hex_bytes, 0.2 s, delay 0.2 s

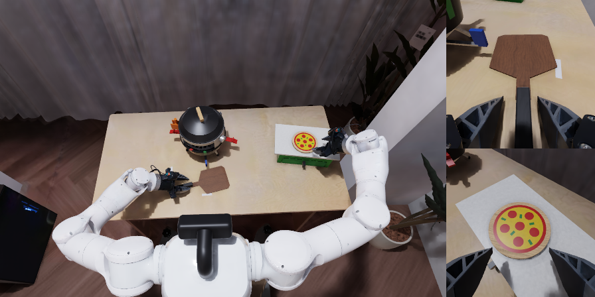R 427 1064 628, -44 77 46, 72 0 69, 73. L -181 1203 496, 74 64 20, 26 0 -96, 42. Camera 1224, -1 87 50, 100 1 0

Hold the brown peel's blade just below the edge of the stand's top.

80080080080080080021B802803803800800800FFF
